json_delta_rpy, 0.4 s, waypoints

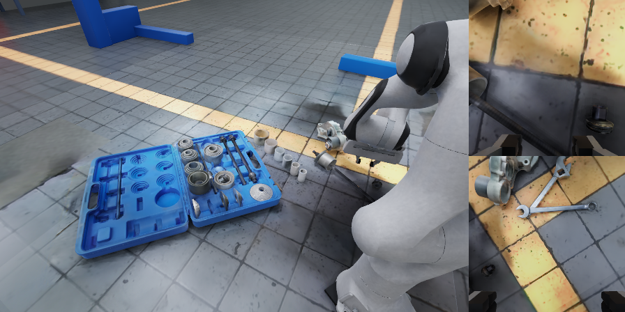R 329 -306 312, -1 1 -100, -1 -100 -1, 78. L 320 -58 109, 4 -2 -100, -76 -65 -2, 38. Camera -43 746 759, 66 -36 -66, -48 -88 0

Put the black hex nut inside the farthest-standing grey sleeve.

{"left": {"position": {"x": -66.0, "y": -34.6, "z": -13.5}, "rotation": {"roll": 0.9, "pitch": 1.6, "yaw": -5.5}, "grip": 0.48}}
